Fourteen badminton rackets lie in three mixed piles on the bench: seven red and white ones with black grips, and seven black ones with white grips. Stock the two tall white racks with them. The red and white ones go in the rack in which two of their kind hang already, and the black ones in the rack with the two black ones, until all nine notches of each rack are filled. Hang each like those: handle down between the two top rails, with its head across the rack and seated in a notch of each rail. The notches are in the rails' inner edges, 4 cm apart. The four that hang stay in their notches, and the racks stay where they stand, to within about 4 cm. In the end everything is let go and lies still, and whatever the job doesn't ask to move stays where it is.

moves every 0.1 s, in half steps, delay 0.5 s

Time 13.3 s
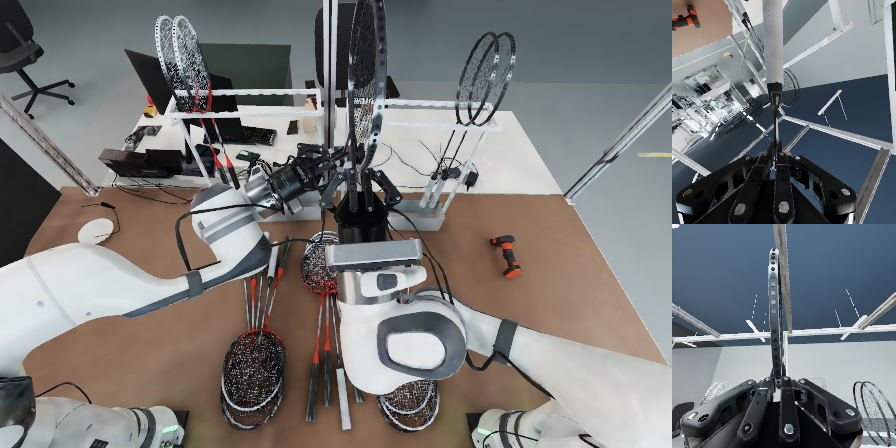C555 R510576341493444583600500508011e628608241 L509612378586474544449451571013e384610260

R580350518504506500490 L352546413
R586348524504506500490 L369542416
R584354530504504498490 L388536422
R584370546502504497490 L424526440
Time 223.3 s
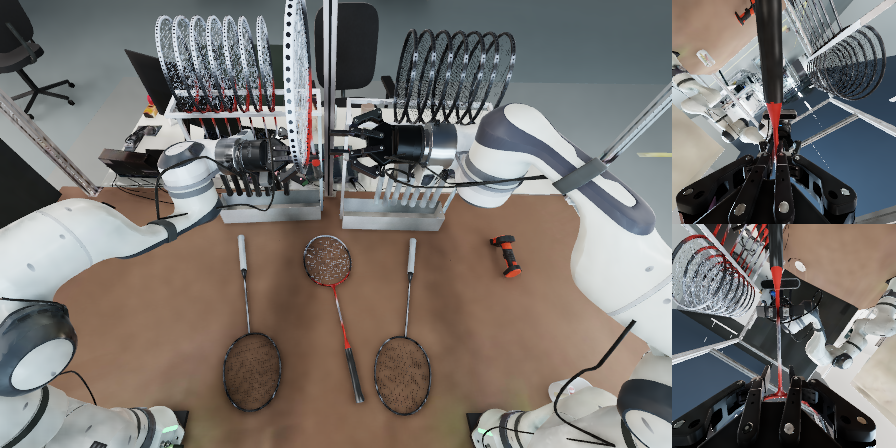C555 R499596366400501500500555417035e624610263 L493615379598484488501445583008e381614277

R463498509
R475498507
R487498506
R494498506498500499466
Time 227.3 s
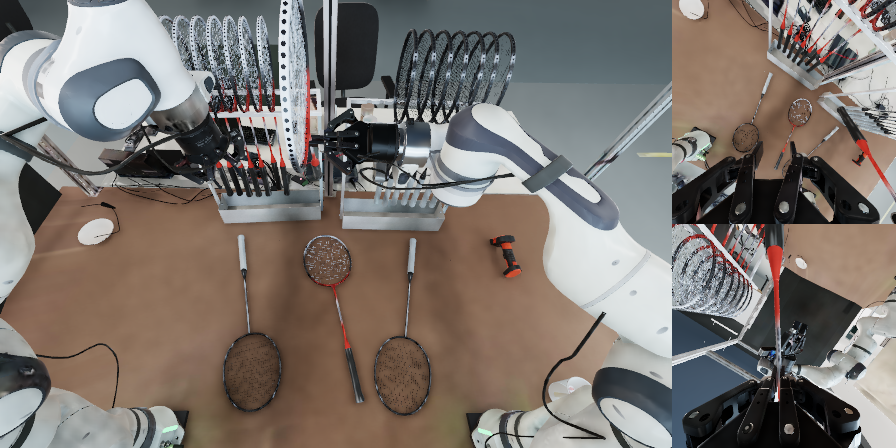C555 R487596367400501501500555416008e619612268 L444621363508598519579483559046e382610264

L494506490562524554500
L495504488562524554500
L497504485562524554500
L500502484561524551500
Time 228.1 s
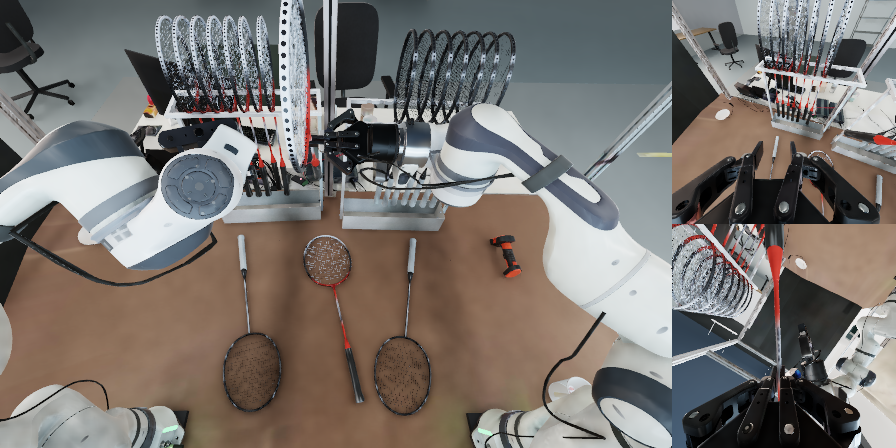C555 R487596367400501501500555416008e619612268 L442620362471564571593501537046e374608238

L524482454561538539500
L535468430559548527500
L544458410556554518500
L563450393551560511500
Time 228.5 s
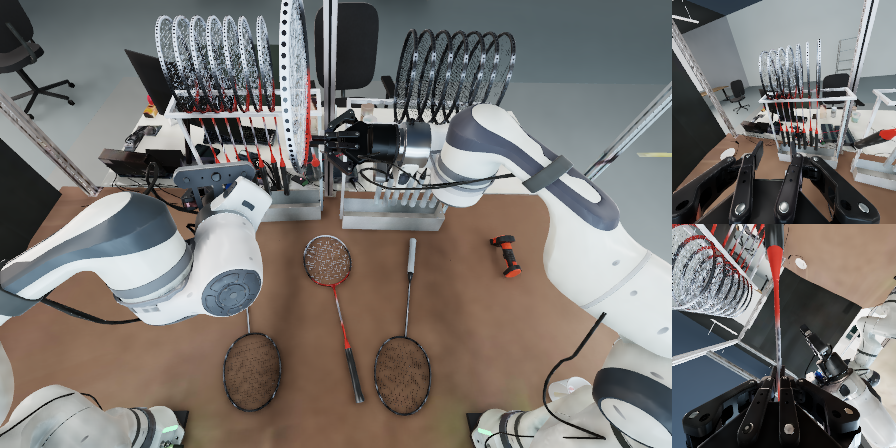C555 R487596367400501501500555416008e619612268 L441618361465531588594515532046e370610227

L575446384547562506500
L601448380543564501500
L621452380539566499500
L642456385536566498500
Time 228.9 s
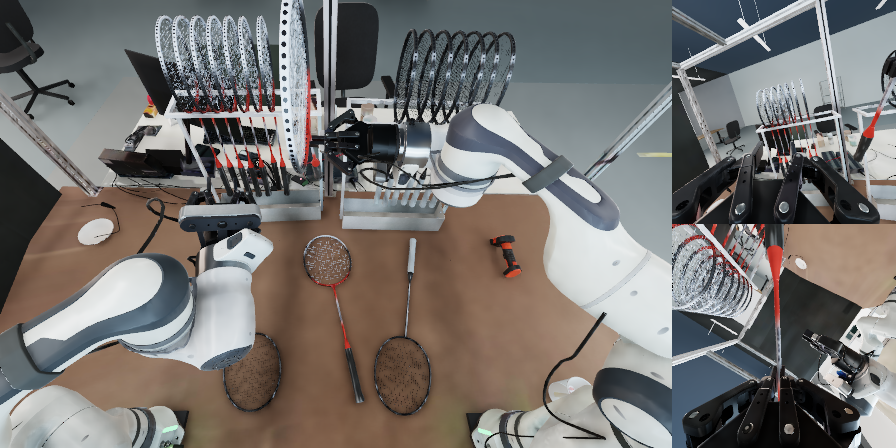C555 R487596367400501501500555416008e619612268 L445614356479496598595523521046e365614216

L657460391532564497500
L657456431526556499500
L660446467521548500500
L632450511512532500500
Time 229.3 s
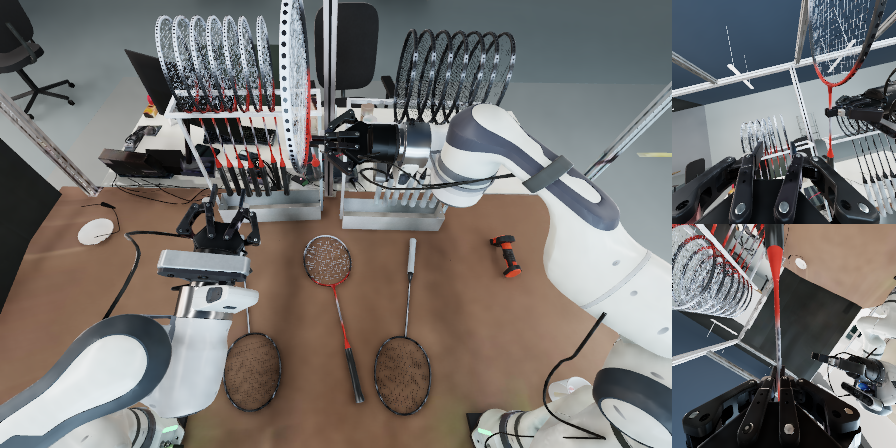C555 R487596367400501501500555416008e619612268 L456603340508469595598522498046e359621204

L609460539502520501500
L580480541499512502500
L556492532498508503500
L540498518499506502500
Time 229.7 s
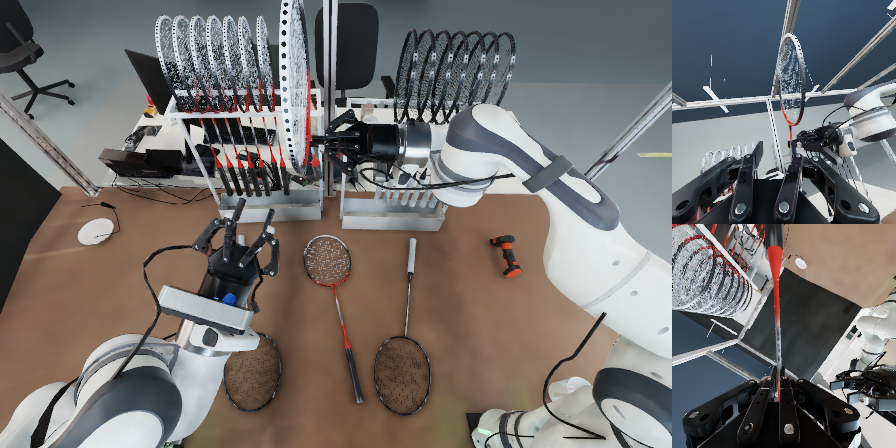C555 R487596367400501501500555416008e619612268 L474594324533451581594522474046e356621205

L530502508
L526502503
L524504502
L522504501
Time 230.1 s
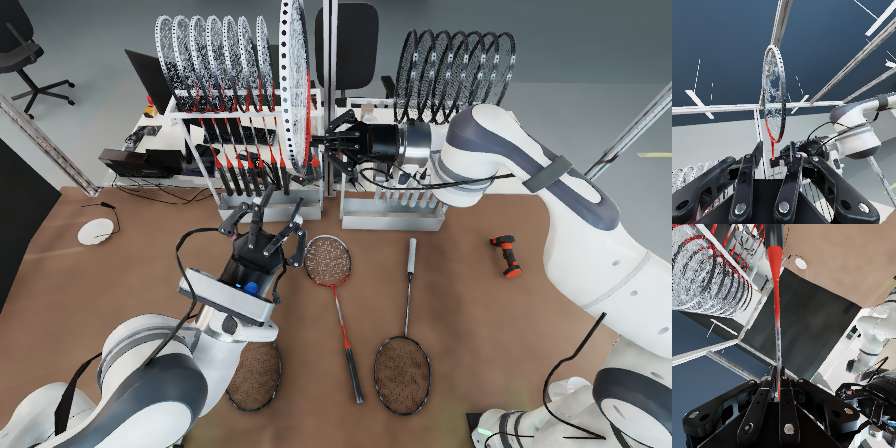C555 R487596367400501501500555416008e619612268 L485588327540448575592523467046e361616213

L518504501
L512504500
L505502499
hold
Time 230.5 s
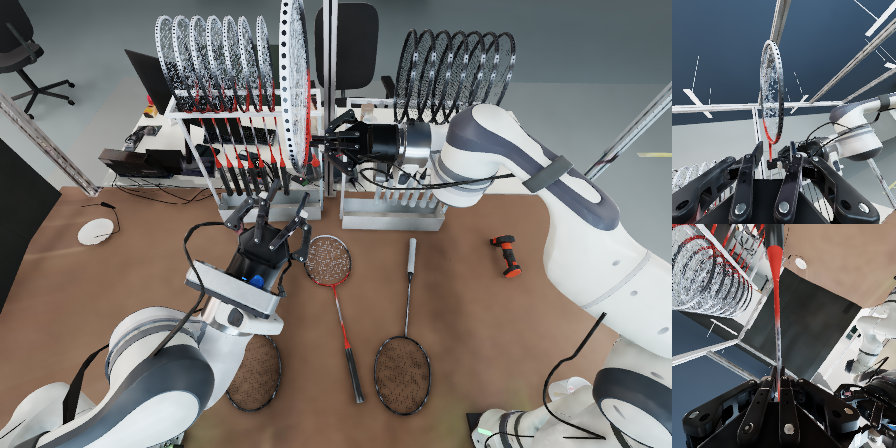C555 R487596367400501501500555416008e619612268 L487587328541448575591522466046e362615215

hold
hold
hold
hold
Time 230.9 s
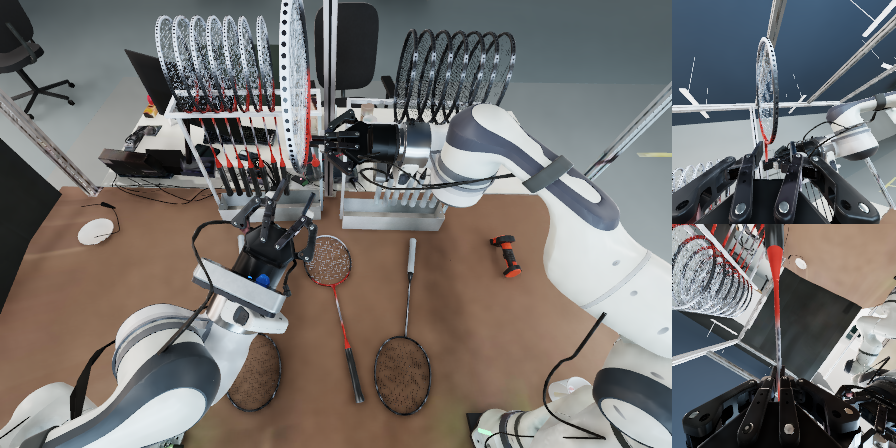C555 R487596367400501501500555416008e619612268 L489588329542449575591523464046e363614216

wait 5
L499498502500492496500
L500496509500484491500
L501494519498474483500
L505494528499464478500
L511496536497460477500
L514498545495456476500
L515492562491458479500
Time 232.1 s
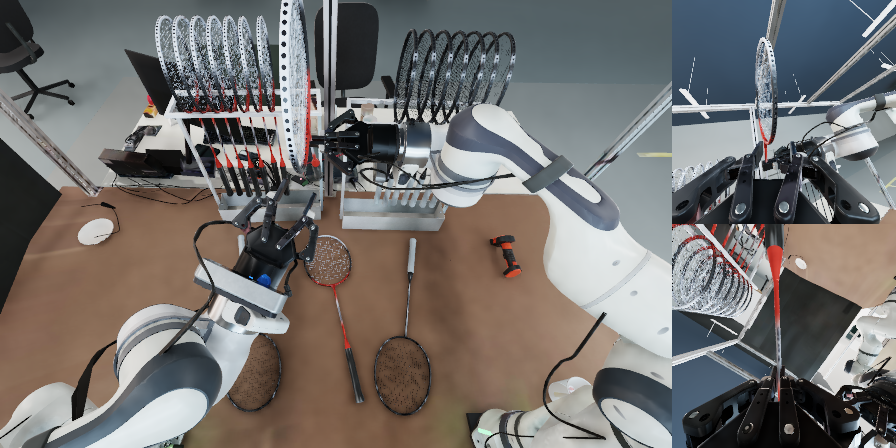C555 R487596367400501501500555416008e619612268 L489587329541448575591522465046e364614217

L515484575490462481500
L513480579489472487500
L509480577491480492500
L507490557490486497500
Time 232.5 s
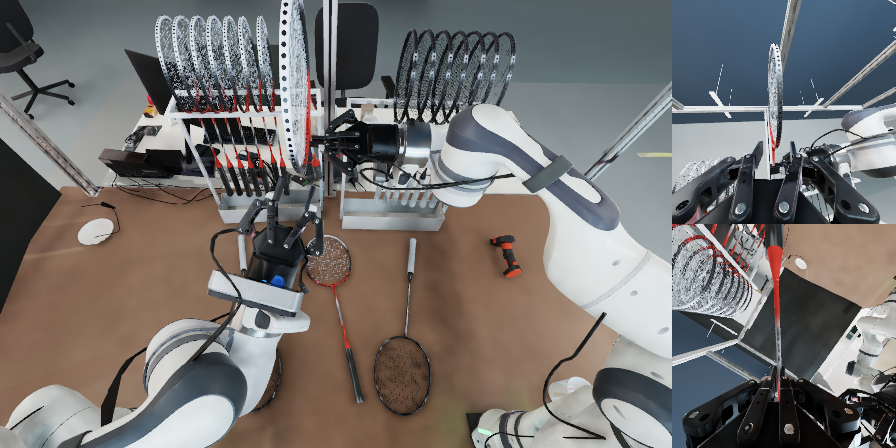C555 R487596367400501501500555416008e619612268 L489585329523442578597511479046e370613219

L506496533493490500500
L507502516495492501460
L506504506496492502460
L504506505496492502460
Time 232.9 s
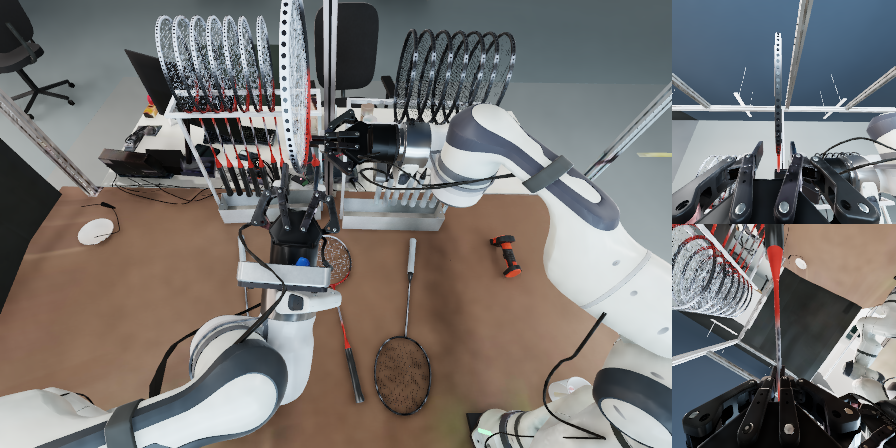C555 R487596367400501501500555416008e619612268 L490582336506441581600501493046e378610229

L504508505496492502467
L503508506495494501477
L502508508495496501486
R503500499500500500527 L501506505495498501491
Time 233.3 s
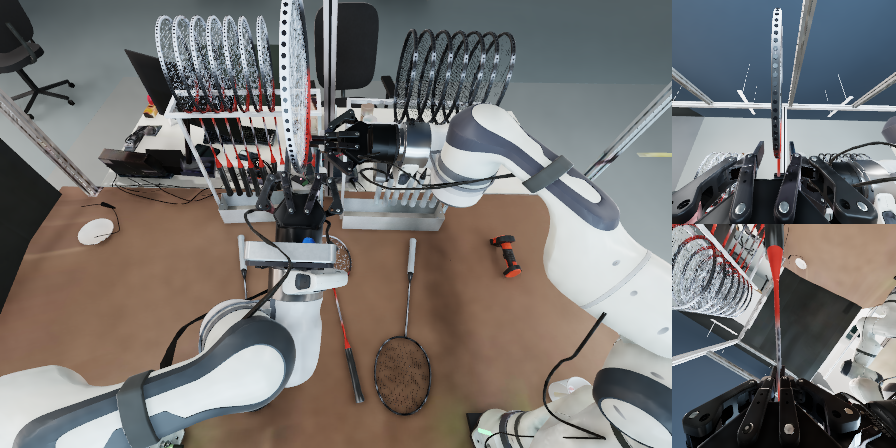C555 R487596367400501501500555416008e619612268 L490580342503443582600499495039e380609234

R504500498500498500527 L500506504497498501491
R527500497500498500527 L496484511497498501491
R550500497500498500516 L493454517503498499491
R594524494503496495506 L486406529503496499491
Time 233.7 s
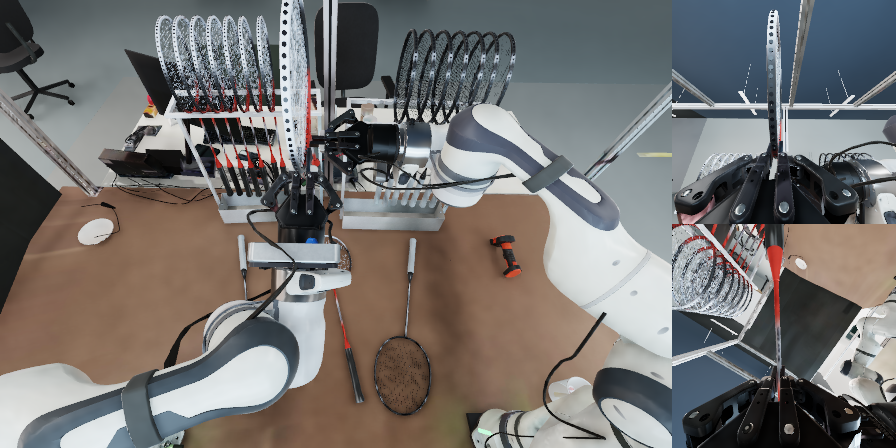C555 R487596367400501501500555416008e619612268 L491580342502443582600500498010e381609235

R624548488504494489500 L482372543504496500491
R605602477512488475500 L482346556504496500491
R572646467518484464500 L484332564504496500491
R527676458522480457500 L486332577505496503491
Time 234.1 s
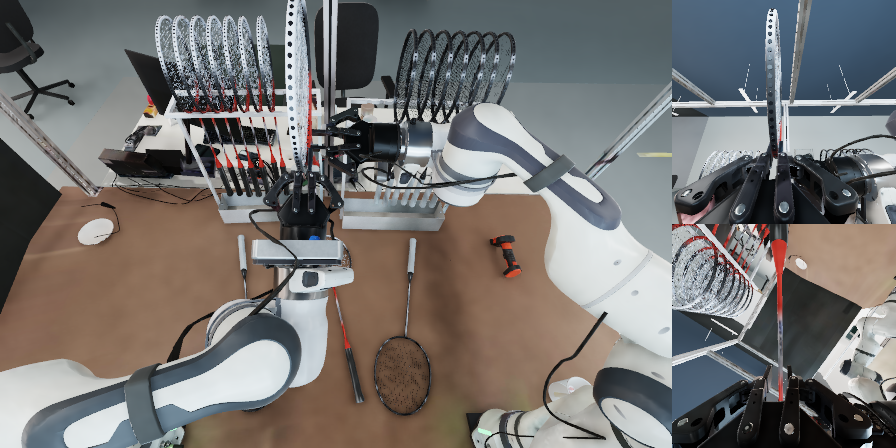C555 R489596367400501501500555416032e620612267 L491581343501445583600501499010e382609236

R497690457523478456500 L490334586505498503491
R486690460524476454500 L494352603505500503491
R482686462526474455500 L498366616505500503491
R482672467525474457500 L502390626
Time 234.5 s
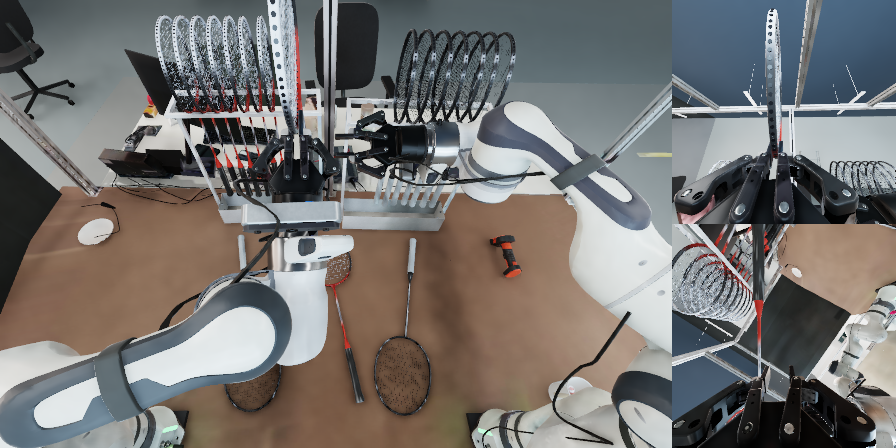C555 R503603368400508497507557418035e625610264 L487565349496444583600499504010e382609240

R485660470525474461500 L504408629502504504491
R487628479521478468500 L506430610502504504491
R488598484518482476500 L509444586502506504491
R491558492512488486500 L515456543505506503491
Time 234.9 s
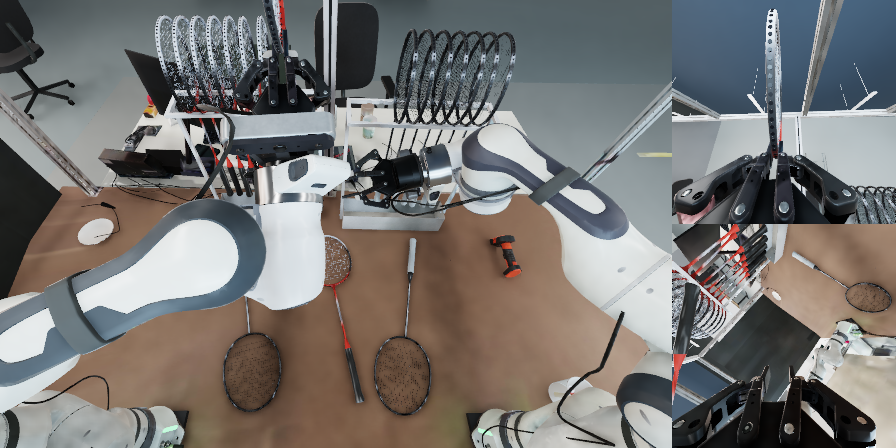C555 R506630363406532489530561427035e625610264 L483543361492444583600498509010e386609251

R492528498508494493500 L520460509507508504491
R493512500506496497500 L523464483510508503491
R493506500505498499500 L523464472510508503491
R493504500 L521466471509508505491
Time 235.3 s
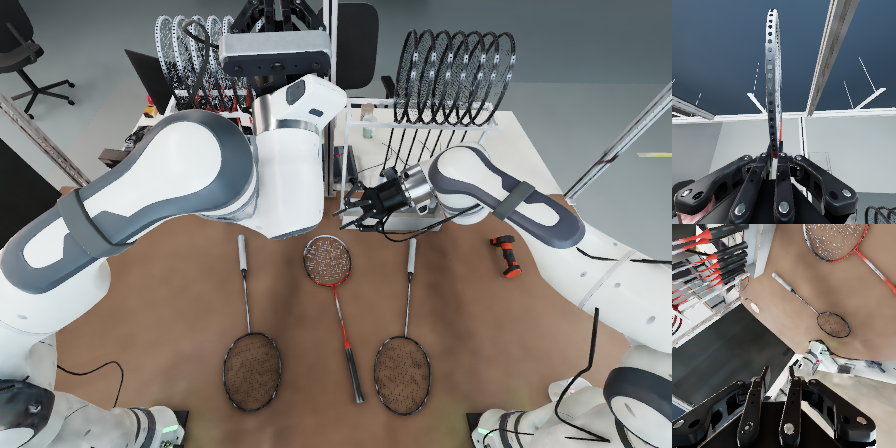C555 R504654358416552483550560438035e622611266 L480534381490446583599499511010e391613267

R493504500 L520468472509506505491
R493504500 L515476478507506504491
R493502500 L510486487505504503491
R494502503 L505496496
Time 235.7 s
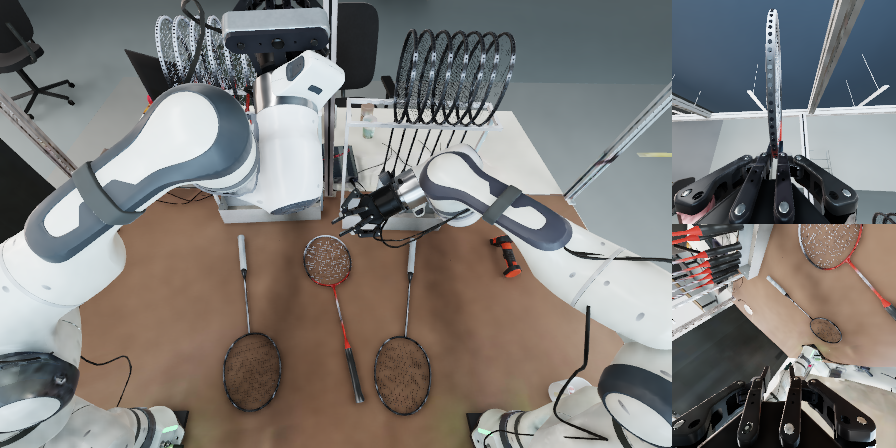C555 R504658357419556481555559441035e621611267 L480533388490447584599498511010e394615274

R494502506
R497502505
R497502505
R498500503 L496502502
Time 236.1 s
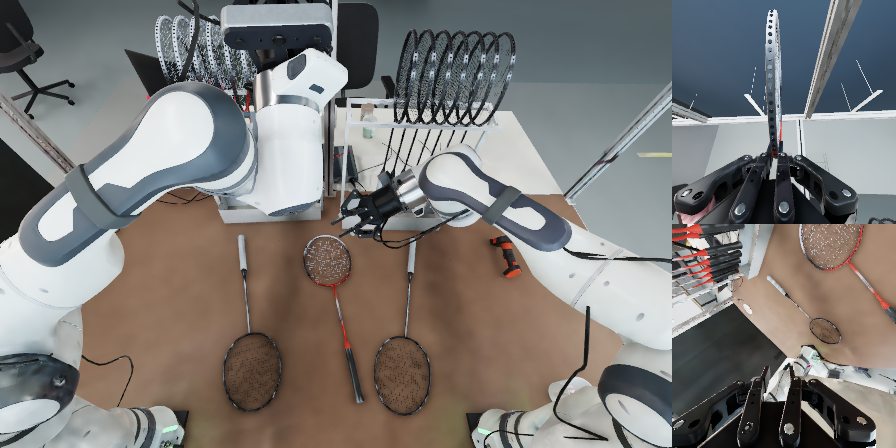C555 R504659357420556481555560442035e621611267 L482529384493444583600500509010e394616274

L496502502
hold
hold
hold
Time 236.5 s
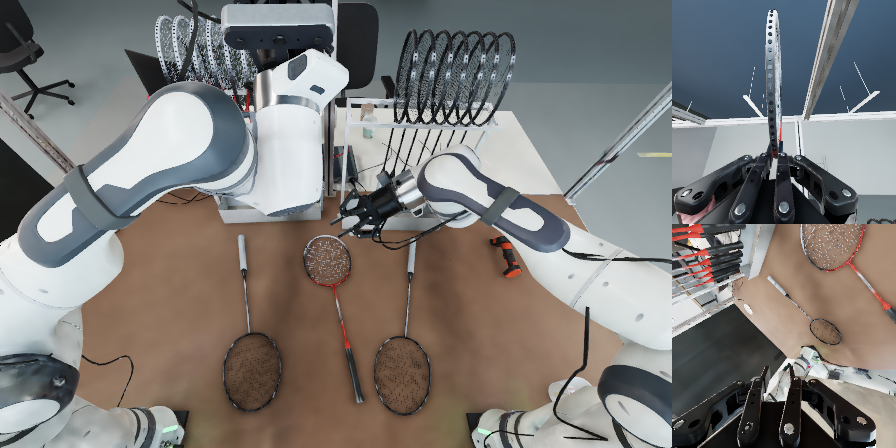C555 R503659357420556482555560443035e621611267 L483528384494443582600500508010e394616274

hold
hold
hold
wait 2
R502516497502496497506 L499522511
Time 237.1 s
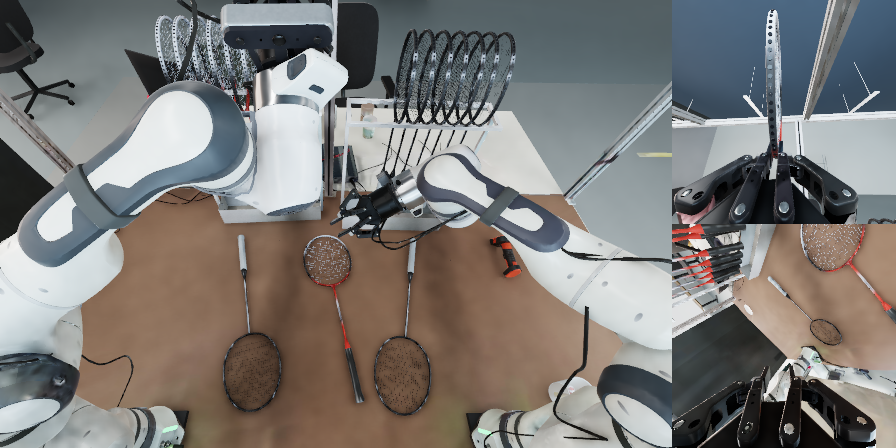C555 R503659357420557482555560442035e621611267 L482529384494443582600500508010e394616274

R504534493505492491506 L497540521498500499491
R506562485512486484505 L493566540496500500491
R509584480515480478500 L489582551
R510608474519474471500 L484594564493498500491
R512624470521472468500 L482600572493498500491
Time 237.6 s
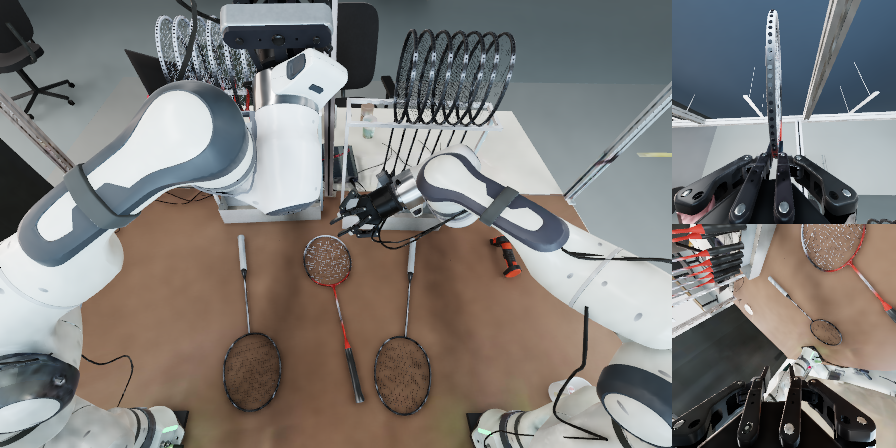C555 R503659357420557482555560443035e621611268 L482529385494444582600500507010e394616274

R515634469522470466500 L479604580491498500491
R516638468524468466500 L479606589488500500491
R518638469524468466500 L482608596487500499491
R519638467524468466500 L482608600485500498491
